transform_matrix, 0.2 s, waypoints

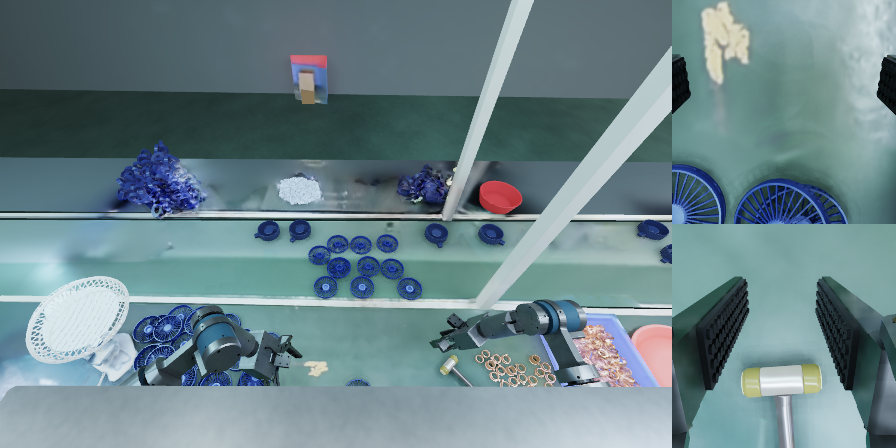R 362 -296 82, 24 17 -96, 59 -81 0, 37. L 255 113 101, -4 -35 -94, -99 11 0, 92. Base. Camera 52 1 947, 66 1 -75, 0 -100 -1
right matrix: 0.771 0.591 0.236 0.362 0.565 -0.807 0.174 -0.296 0.293 -0.001 -0.956 0.082; gripper: 0.037
left matrix: -0.101 -0.994 -0.036 0.255 -0.931 0.107 -0.348 0.113 0.350 -0.002 -0.937 0.101; gripper: 0.092
base: 0.000 0.000 0.000

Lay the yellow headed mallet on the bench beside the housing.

right matrix: 0.758 0.619 0.206 0.324 0.596 -0.785 0.167 -0.325 0.265 -0.004 -0.964 0.081; gripper: 0.038
left matrix: -0.101 -0.994 -0.035 0.256 -0.931 0.107 -0.348 0.113 0.350 -0.002 -0.937 0.101; gripper: 0.093
